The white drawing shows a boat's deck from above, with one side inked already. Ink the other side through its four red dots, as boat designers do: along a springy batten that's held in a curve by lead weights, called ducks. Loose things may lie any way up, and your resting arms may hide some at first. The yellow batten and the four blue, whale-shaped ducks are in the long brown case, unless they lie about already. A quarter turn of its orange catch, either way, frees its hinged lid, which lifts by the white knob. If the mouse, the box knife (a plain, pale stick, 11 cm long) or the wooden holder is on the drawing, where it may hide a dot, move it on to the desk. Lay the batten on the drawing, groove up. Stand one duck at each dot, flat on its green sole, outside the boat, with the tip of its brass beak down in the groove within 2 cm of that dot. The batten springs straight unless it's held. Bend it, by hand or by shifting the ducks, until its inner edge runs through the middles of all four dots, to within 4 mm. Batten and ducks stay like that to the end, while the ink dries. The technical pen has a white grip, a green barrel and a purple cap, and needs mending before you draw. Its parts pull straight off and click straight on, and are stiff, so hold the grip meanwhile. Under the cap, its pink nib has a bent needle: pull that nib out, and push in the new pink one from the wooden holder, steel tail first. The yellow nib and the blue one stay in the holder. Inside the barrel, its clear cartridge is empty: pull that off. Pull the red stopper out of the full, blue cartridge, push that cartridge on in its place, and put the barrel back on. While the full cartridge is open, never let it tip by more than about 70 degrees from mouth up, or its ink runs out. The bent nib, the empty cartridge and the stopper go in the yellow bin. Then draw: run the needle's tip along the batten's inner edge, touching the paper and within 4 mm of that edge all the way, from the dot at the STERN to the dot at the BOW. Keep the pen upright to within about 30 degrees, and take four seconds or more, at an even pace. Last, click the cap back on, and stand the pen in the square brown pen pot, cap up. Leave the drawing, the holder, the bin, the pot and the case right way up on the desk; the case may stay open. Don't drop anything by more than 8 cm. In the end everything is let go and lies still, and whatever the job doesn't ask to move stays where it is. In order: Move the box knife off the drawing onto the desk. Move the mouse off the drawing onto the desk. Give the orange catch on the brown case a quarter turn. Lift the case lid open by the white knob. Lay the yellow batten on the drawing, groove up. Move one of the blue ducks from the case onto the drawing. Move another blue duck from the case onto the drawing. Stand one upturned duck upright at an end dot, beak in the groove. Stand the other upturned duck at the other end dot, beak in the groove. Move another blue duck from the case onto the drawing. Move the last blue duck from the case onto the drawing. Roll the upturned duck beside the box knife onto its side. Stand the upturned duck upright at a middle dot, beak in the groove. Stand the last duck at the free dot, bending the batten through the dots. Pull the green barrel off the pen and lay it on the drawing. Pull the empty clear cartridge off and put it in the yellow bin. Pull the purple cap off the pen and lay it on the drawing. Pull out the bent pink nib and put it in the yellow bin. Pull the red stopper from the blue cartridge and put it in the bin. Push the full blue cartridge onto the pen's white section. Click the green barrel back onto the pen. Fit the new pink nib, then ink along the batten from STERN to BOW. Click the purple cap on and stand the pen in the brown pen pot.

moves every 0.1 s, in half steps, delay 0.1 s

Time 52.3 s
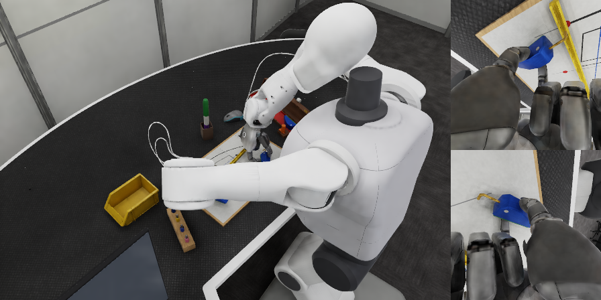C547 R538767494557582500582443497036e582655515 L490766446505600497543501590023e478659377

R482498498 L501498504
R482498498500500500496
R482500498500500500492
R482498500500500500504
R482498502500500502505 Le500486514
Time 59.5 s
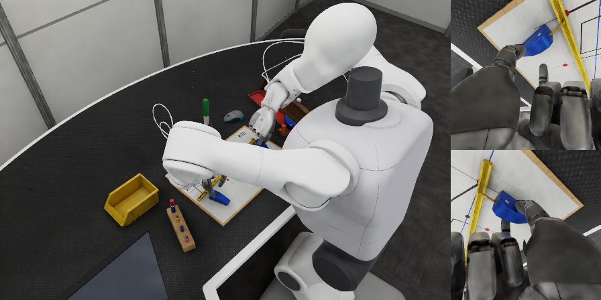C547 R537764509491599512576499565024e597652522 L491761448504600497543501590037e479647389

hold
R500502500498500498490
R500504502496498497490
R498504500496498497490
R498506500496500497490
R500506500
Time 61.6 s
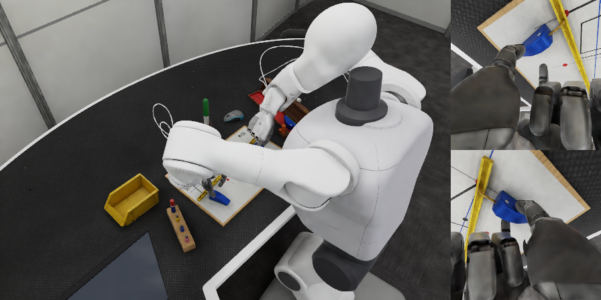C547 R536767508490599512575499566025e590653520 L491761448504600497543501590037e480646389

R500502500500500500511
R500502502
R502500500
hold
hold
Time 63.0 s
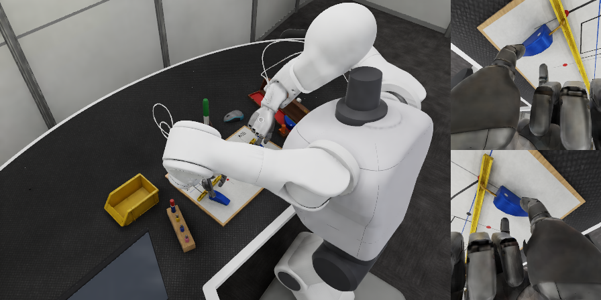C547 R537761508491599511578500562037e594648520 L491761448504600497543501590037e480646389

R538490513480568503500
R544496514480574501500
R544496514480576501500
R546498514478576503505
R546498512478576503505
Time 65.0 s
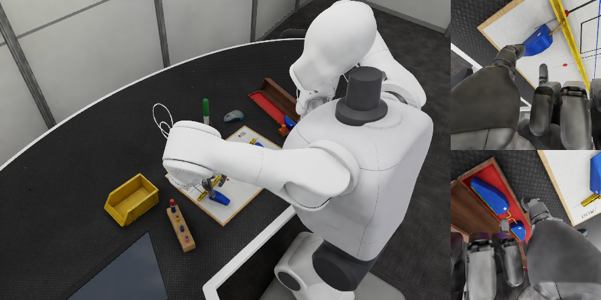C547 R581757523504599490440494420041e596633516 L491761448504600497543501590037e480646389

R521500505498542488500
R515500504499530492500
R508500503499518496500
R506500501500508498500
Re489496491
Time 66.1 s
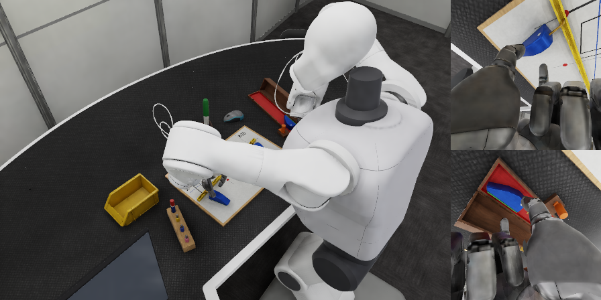C547 R586757524509599487418500443041e588633512 L491761448504600497543501590037e480646389

R505540505500502500500e473534497
R507550505e467542496
R504540501
R502528500
R500516500500500500481e481512490
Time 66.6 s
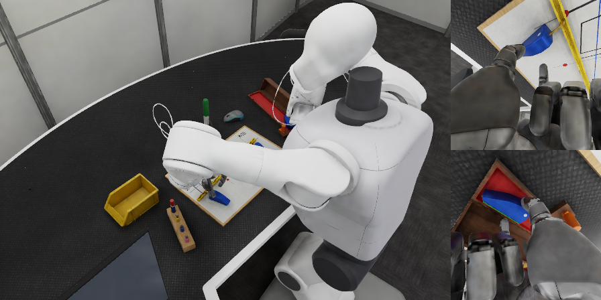C547 R587767525509599487417500444041e583641512 L491761448504600497543501590037e480646389

R500504500500500500481e484502488
R498500500500500500493
R498500500500500500493
R498500500500500500493
hold
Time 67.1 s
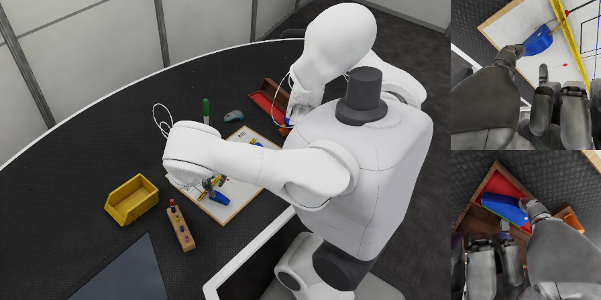C547 R588769525509599487417500444034e581642511 L491761448504600497543501590037e479647388

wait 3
R500488500 L494498503502492500500
R498474498 L488496504504484497500
R489464495498494500490e479460464 L475494507509468493500
R481460492496488503490e474454453 L463492511513454490500
R447470481493466509490 L451488515517438488505
R421482468485446512490 L444484518520428485505
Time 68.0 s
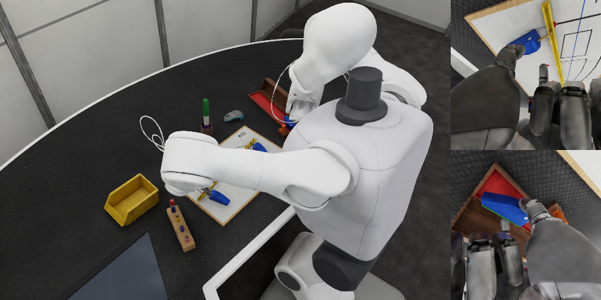C547 R583761523508599485423496437034e578634504 L484759451510599508513491599038e479648381

R408484462483438512490 L440484518520426483500
R402482459482434515490 L440486518520424483500
R399482457482434517490e512478496 L446486515520428485500
R400484459482434517490e520486511 L450486515518432485500
R402486461482434515490 L457490514515446488505
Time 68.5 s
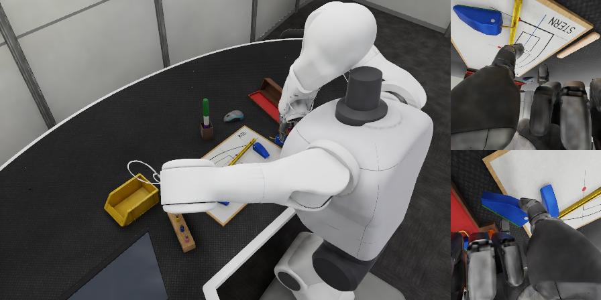C547 R556757512507596473475475406034e576628498 L468754456509593535444476579041e478653368

R400488459482434515490 L467492510513458490505
R399492457482434515490e504516518 L479494507509470495500e502520486
R399496457484436514490e506528529 L486498504506480497500e502518486
R400500459503452510490 L492502499502490498500
R399504457519462508490
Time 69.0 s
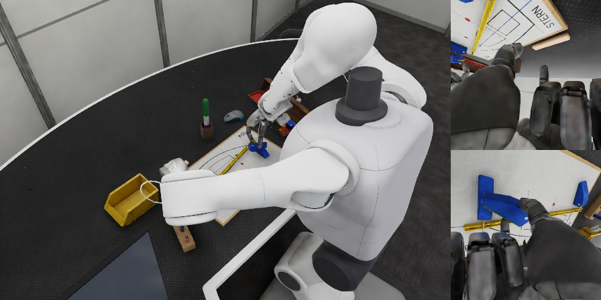C547 R528754500515593466537463415034e575631499 L461752459502589545421474556044e479658365

R397508453521464507490e458536471
R397512455523464507490e471550492
R397514455523464509490
R397516453521466507490
R399518455521466507490e483592510 Le502510488
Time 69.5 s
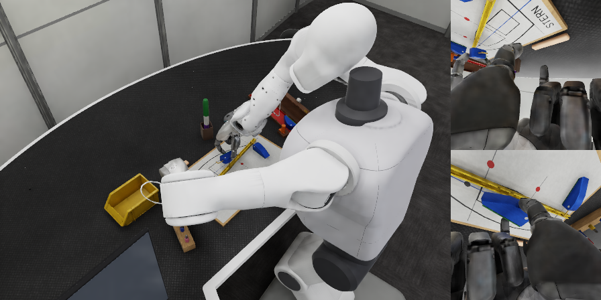C547 R499757487515599492567484428034e565644492 L461752459502589545421474555045e479658365

R401518457521466507490 Le502510486
R419516466519474506490
R434516471515478506490
R463528483506488503490
R491540495
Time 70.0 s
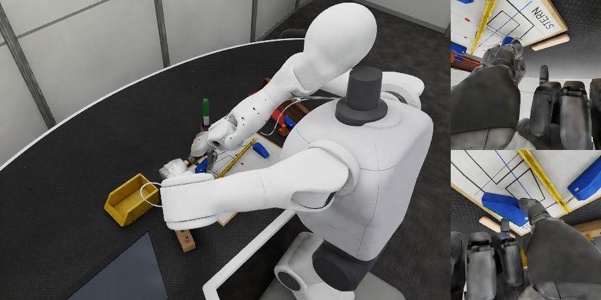C547 R477762477508599513585500447034e562668493 L461753459502589545421474556045e479659364

R498530498
R500520500
R498508502502500500515
R498502500502500500515
R500500500500500500508
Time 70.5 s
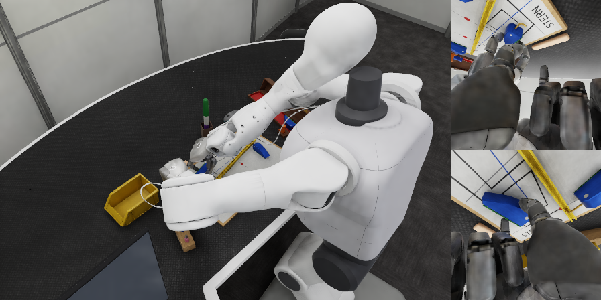C547 R476767477508599513585500447038e563677492 L461752459502589545421474555045e479659364

hold
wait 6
R500488500
R500476500
R507456507498502500500 L509504509
R516440514498506500500 L517508520
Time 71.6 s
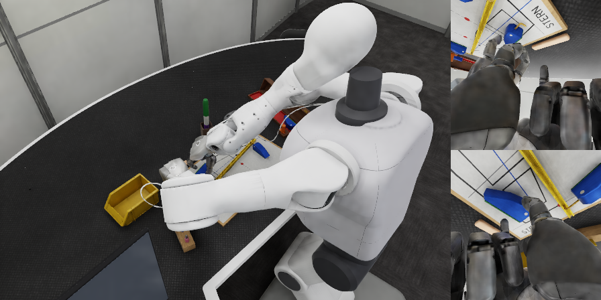C547 R477763477509599513585499447043e564673494 L461753459502589545421474555045e479659365

R548446540492524497500 L536514542500498498500
R579458560485538492500 L550522558
R593458576487542492500 L552524560500498500500
R597462576485544492500 L548522554e500530548
R595464576483544492500 L535514538e502528528
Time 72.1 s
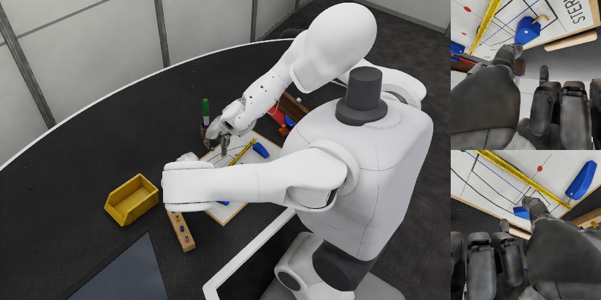C547 R495751490516599498566488426043e570649502 L471757472501589545419474553045e478663377

R597466574483544494500 L521512521
R597476574483544494500e563446532 L510504511
R597484574483544492500e563458530 L504500503
R597492574495554495500
R597500574508564497500
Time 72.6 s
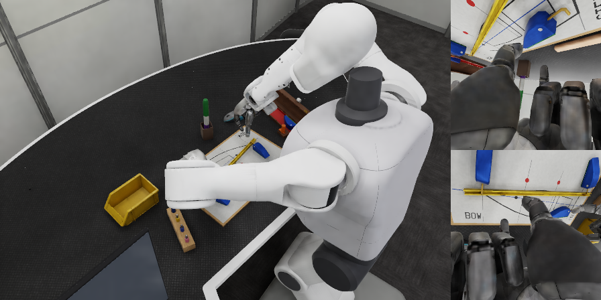C547 R522744511516596476527472408043e585634510 L475759476502590544419475554045e478666381

R598510572516568498500e492458467 Le500510488
R598518572520572497500 Le500512486
R596524572520572497500 L499502496
R598532572520572497500
R594534566520568497500e480524503
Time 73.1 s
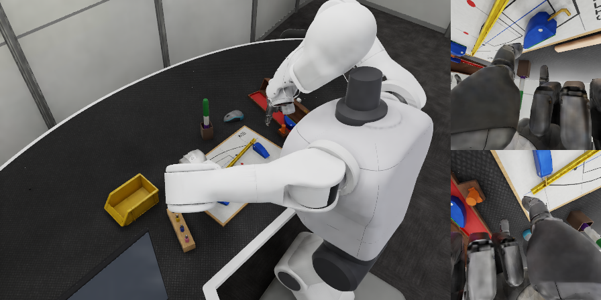C547 R549749532504599484461487409043e585628506 L475759476502590544419475554045e478667380

R587532563518564498500e485530508
R569526551514552498500
R556520541512542498500
R540514529508530499500 Le501512490
R526510517504520499500e481510490 Le500512488
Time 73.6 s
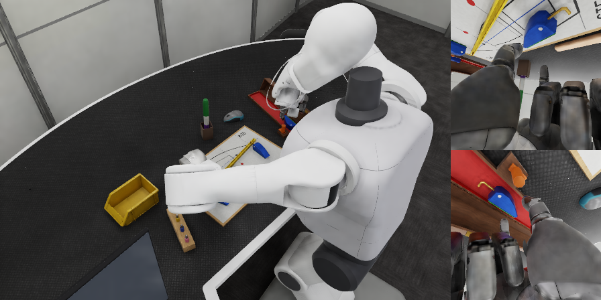C547 R569756546500600497421498439043e584635510 L475759476502589545420475554045e478668379

R513504508502510500500e478504485
hold
hold
hold
hold
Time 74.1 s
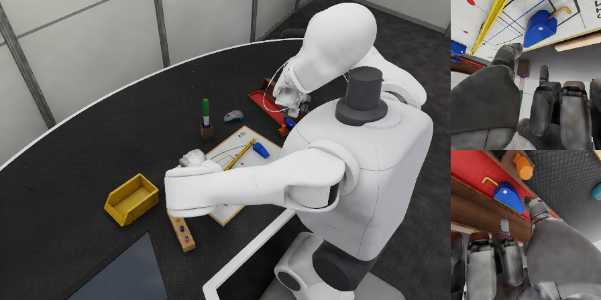C547 R572757548500600498417499444043e582636508 L475759476502589545419475554045e478669378

hold
hold
R500514502 L498514502500496500500
R503528504 L498528502
R507542505e473536494 L502542502500498500500
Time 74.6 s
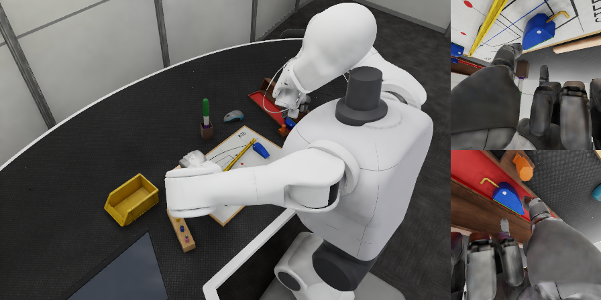C547 R572759548500600498417499444043e581638509 L475761476501590545419475552045e478670379

R507550505e468546490 L502550502500496498500
R502540502 L504540501
R502530500 L502528502e508530499
R502514500500500498479 L502514502500500500478e505522493
R502502500500500498479e491504493 L502506498500500500478
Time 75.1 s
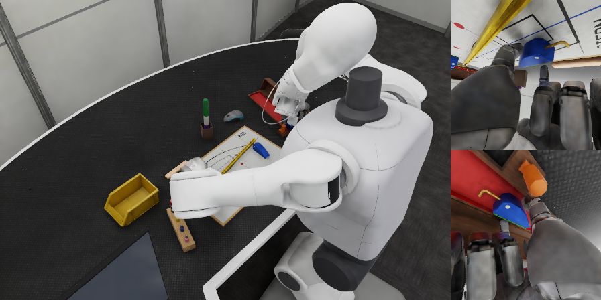C547 R573769549501600498417500444039e577646508 L475771476500590545417475551040e480677382

R500500500500500500492 L500500500500500500492
R500500500502500500492 L500500500500500500492
R500500500502500500492 L500500500500500500492
hold
hold
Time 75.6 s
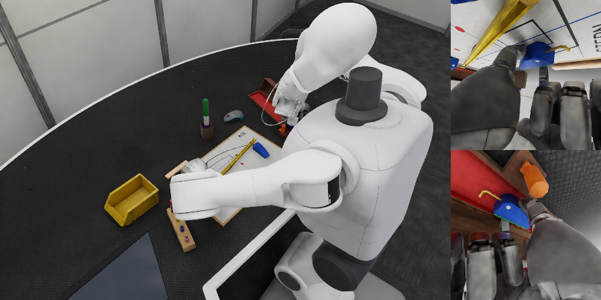C547 R573769549501600499417500444034e576646508 L475771476500590544417475551035e480678382

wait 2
R498488500 L498498500497500494490
R498476500 L496498503492500489490
R496462499498496500490 L494496503487500478490
R495452495496492503490 L494494503482500468490
R490446487493470507490 L492494503480502468490
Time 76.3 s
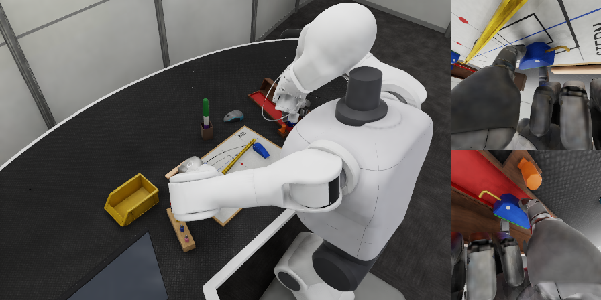C547 R572763548501600498418499442034e577640506 L475771476513592537415491552035e480676381

R485442480487448508490e526428482 L493494505480502468490
R482440474483440510490 L493494505479500466490
R482440470482438513490 L493496505479500466490
R479452460479438511490 L493496507480500468504
R474464455481436511490e549460504 L493498507480500468500
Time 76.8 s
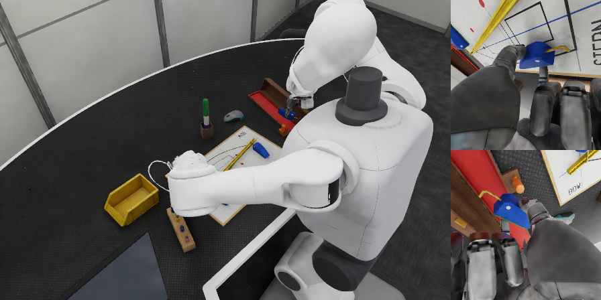C547 R567747541497598482459482411034e584623502 L473770477543589518419529550035e479674384

R469480448482436513490e546476514 L493498507482500468500
R464490440480436513490 L495498507482500468500
R465496436480436513490 L497498506487500478506
R465500436482436513490 L501498506492502487500
R463500434483436510490e506510513 L497498506497502492500
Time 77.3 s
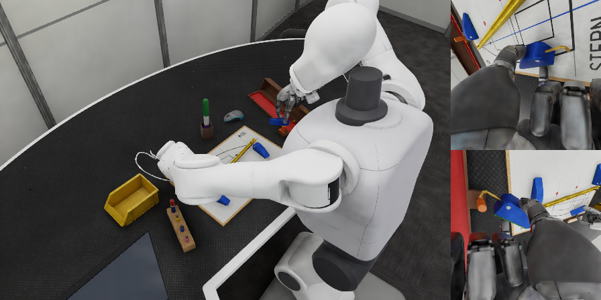C547 R558743524503593463522463410034e590618502 L471770478564577505429556543035e481676394

R460500431483436510490e506514515 L493498509
R458500429498438514490 L491500509500500500514
R458500425515438518490 L489498512
R455500421519436520490 L487498512500500500496
R455500421517436520490e480502485 L485500510500500500492
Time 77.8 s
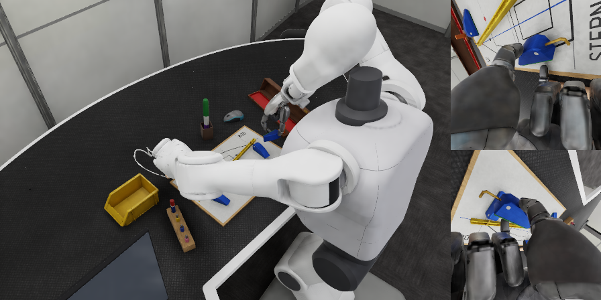C547 R547743504514594469574469441034e586620500 L468769480565576504431558543042e483677398

R460514427517436520490e479516497 L487498510500500500504
R463526436517438520490 L487500506500500500505
R471544447517440518490 L491492505500500500505
R476560457517442518490e446556487 L495484505500500500505
R484556468514452514490e464554501 L495486505501502508500
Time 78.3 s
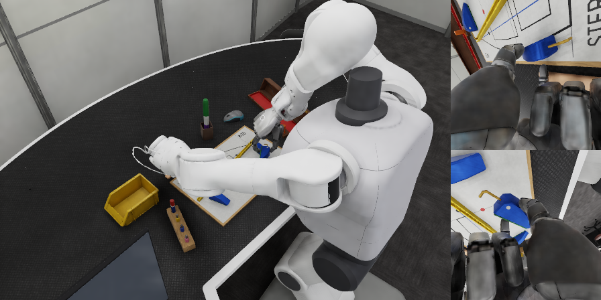C547 R538751486508599492599492493034e574626494 L465768482565575504431558543041e484677400

R487548478510464513490 L498490500502502514500
R492534485507476509490 L498482500506502529500
R494520489505484505490 L496474499508504543500
R496510497502492502490e514512528 L502470498508504547500
Re523504539 L508472497511506551500
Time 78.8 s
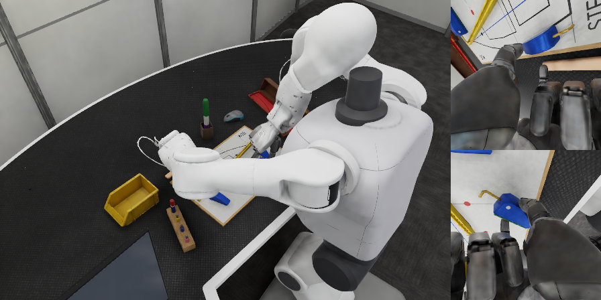C547 R536761481500600501598500519034e568636493 L465763483543590506420535548042e480670394

L510476497510506545500
L512482498507504537500e497468496
Re522504529 L508488499505502526500e499472508
Re529506538 L506490501504502516500
L502496500501500508500
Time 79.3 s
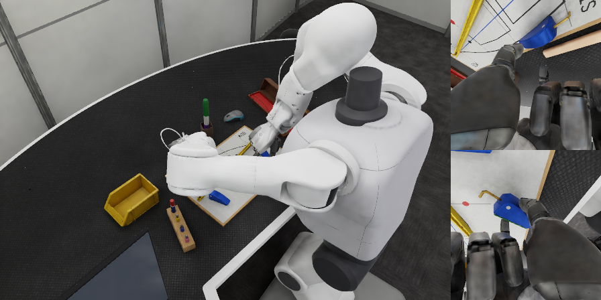C547 R535761481500600501598499520034e572637500 L467758482511599512415503552042e479662390

hold
hold
hold
hold
hold
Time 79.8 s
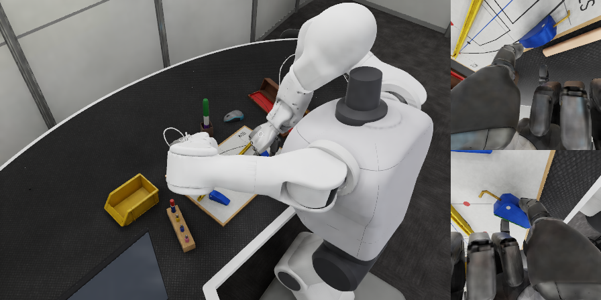C547 R535761481500600501598500519034e573637501 L468758482508599512415501552042e479662390

hold
hold
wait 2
R500508500
R500516500
R500524502502498500490e514528528
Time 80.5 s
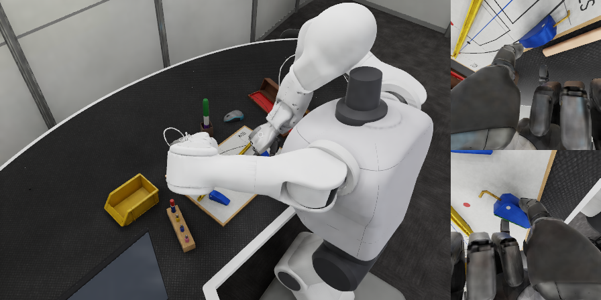C547 R535762481500600501598500519034e574639502 L467758482508599512415501552042e479662390

R500530502e519536536
R500522502
R500514500
R500508500500498500514e512512517
R500502498500498500514e514508516
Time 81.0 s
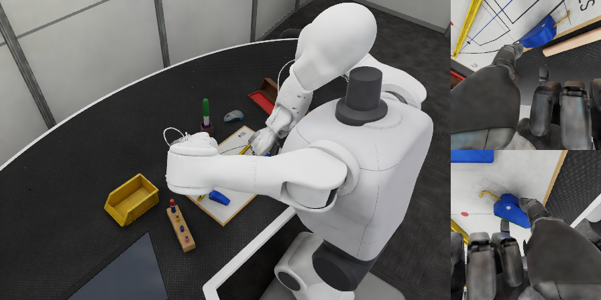C547 R535768482500600502598499521035e575645507 L467758482508599512415501552042e479662390

R500500500500502500508
hold
hold
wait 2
R502502500497500508500
R502502500496502517500
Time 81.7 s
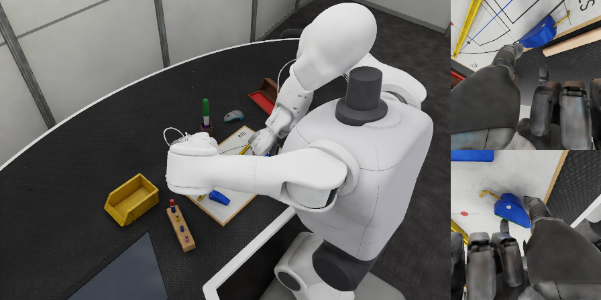C547 R535768482499600502598501521043e578646509 L467758482508599512415501552042e479662390

R502504500495506525500
R500504500494506529500e544542543
R502504500493504523500e555544549
R502504502494506519500
R500502500497502510479
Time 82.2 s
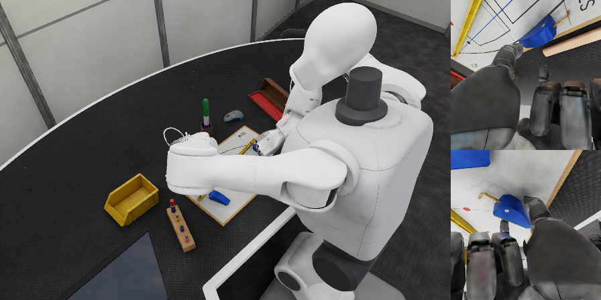C547 R536769481477597498596523516043e585653516 L467758482508599512415501552042e479662390

R500500500500500500479e511506509
R500498500500500500491e511502507
R500498500500500500491
R498500498500500500491
hold
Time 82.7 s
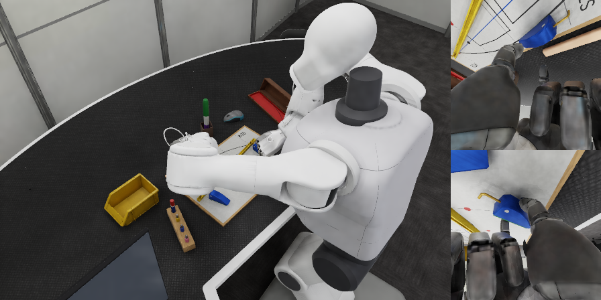C547 R536769482475597497595525516035e587655518 L467758482508599512415501552042e479662390

hold
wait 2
R498498500501500494490
R498498500502500486490
R494496499504500473490e495478495
R492494497505500465490e488474487
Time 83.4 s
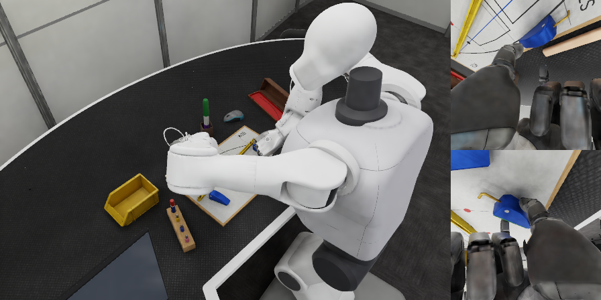C547 R535769481483599499597517516035e585653516 L467758482508599512415501552042e479662390

R492494497507500463490
R490494497507498463490
R490494497507500461490
R492496497507500461490
R492498497505498461504e475510481
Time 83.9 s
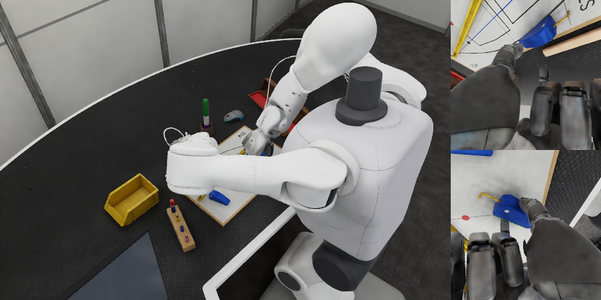C547 R533767481520598505597479515035e579648511 L467758482508599512415501552042e479662390

R490498497507500461500e476522483
R491498495507500463500
R491500495505500465500
R495500495503500473506
R497500494502500484500e499532504
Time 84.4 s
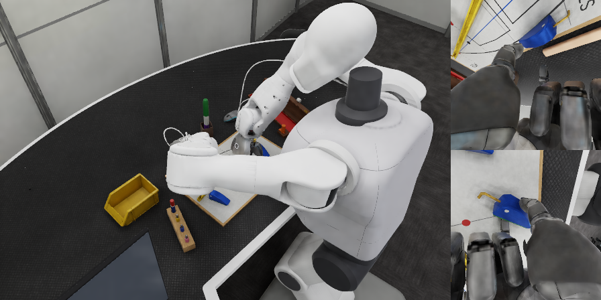C547 R530767481552585511584447513035e571652504 L467758482508599512415501552042e479662390

R494500497501500492500e510532517
R492500499
R487500496500500498514
R485500496
R483498494498500500496e508524511
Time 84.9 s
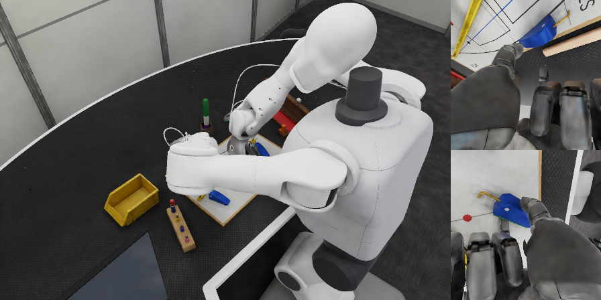C547 R527767480556582512581442513040e570657504 L467758482508599512415501552042e479662390

R483498494498500500492e510528513
R483498496500502500504
R500500500500500500506
R500500500500500500500
R504504501
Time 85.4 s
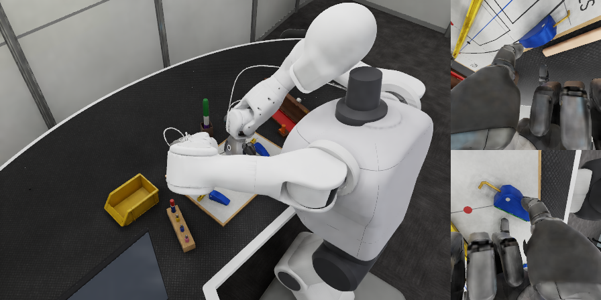C547 R524766480557582511581442513040e571660505 L467758482508599512415501552042e479662390

R508504499
hold
hold
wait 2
R502488500500500500505
R502478500500500500505
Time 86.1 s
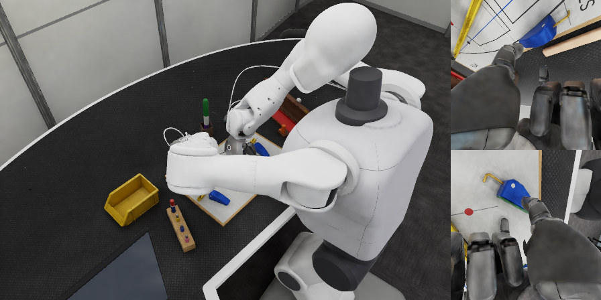C547 R525766480557582511580442513041e572659506 L467758482508599512415501552043e479662390

R506480503496500519505
R513486504493500537500e568482559
R515490510491500552500e590490571
R519496510490500560500
R522496511490500562500
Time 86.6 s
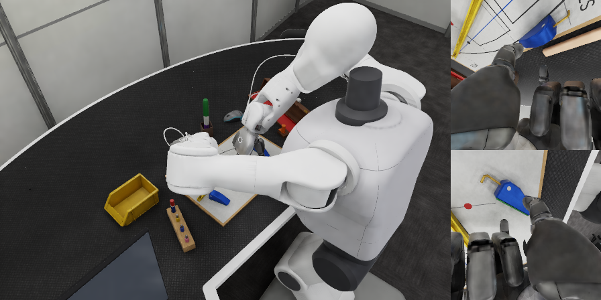C547 R528762480528596506594471517045e586656517 L467758482508599512415501552043e479662390

R521496509488500562500
R519500508489500556500
R519502508491500552500
R513520504494500529500
R506540501497502506500
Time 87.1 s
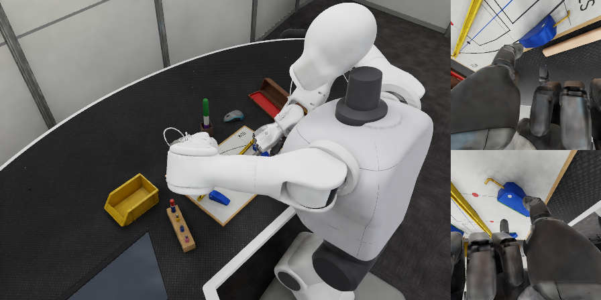C547 R534762482476597497595524518045e606661526 L467758482508599512415501552043e479662390

R500534500
R500524500
R500512500502500500475
R500502500500500500475
R500500500500498498489
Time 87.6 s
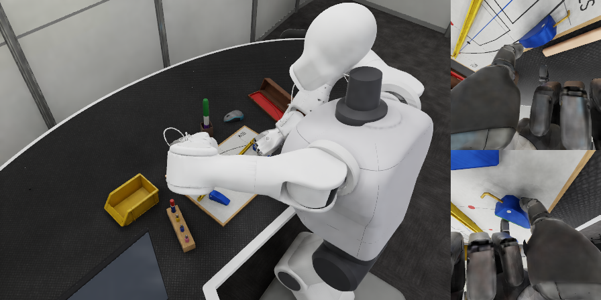C547 R534769482474597497595526517036e605666526 L467758482508599512415501552043e479662390

R500500500500500500489
R502500500500500500489
hold
hold
hold
